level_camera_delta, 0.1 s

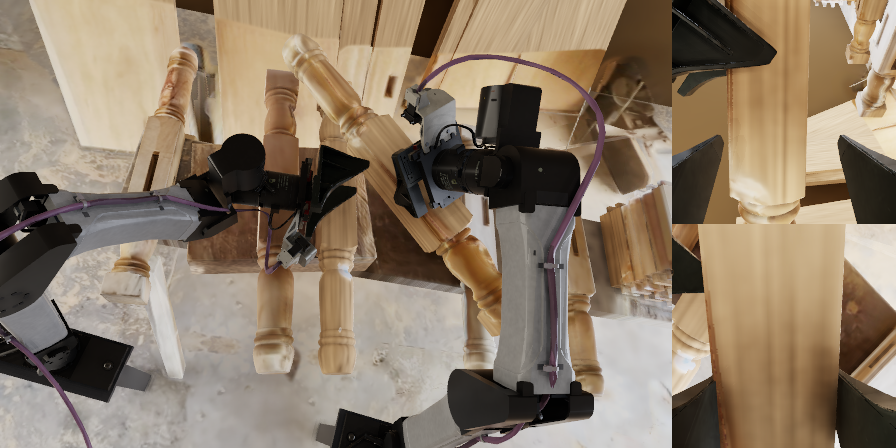R 244 557 327, -32 81 50, 80 -5 60, 67. L 152 579 337, 100 -3 -6, 3 100 2, 87. Camera 850, 19 90 40, 98 -21 0

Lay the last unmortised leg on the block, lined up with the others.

R500500500500500500459 L511493501501502499501
